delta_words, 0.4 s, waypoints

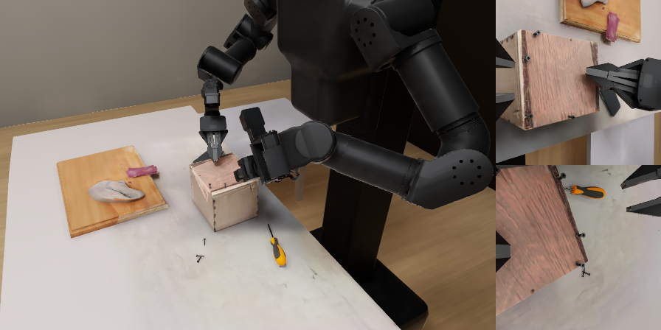R -98 573 963, 8 77 -64, -99 1 -12, 0. L -8 535 809, -32 68 66, 90 0 44, 25. Camera 749, 0 53 85, 100 0 0

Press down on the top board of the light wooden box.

R down 5 near 1 tipaway 0 L right 9 down 5 away 61 tipaway 0 close 1
